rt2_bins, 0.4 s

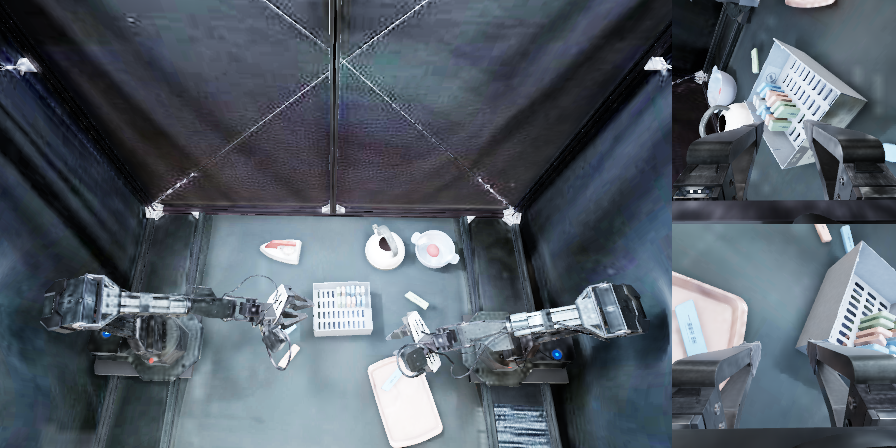R -12 -163 109, 0 69 -73, 80 43 41, 37. L 68 67 148, 11 -81 -58, -50 46 -73, 33. Camera -211 -2 1252, 44 0 -90, 1 -100 1

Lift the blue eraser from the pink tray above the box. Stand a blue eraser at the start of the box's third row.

0 103 119 121 76 125 148 96 120 144 126 149 86 94 111
